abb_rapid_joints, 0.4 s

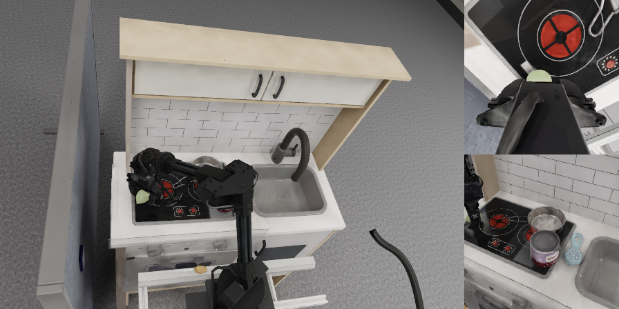R joints 37 23 14 0 53 69, 267 203 33, -2 -1 -100, -55 -84 2, 42. Camera -209 240 848, 58 -28 -77, -14 -96 24
MoveAbsJ [36.7,22.9,14.5,-0.2,52.6,69.3], vmax, fine, tool0;
g_MoveTo 42.5;

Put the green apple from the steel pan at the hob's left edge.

MoveAbsJ [36.6,18.3,12.2,-0.2,57.5,69.3], vmax, fine, tool0;
g_MoveTo 43.1;
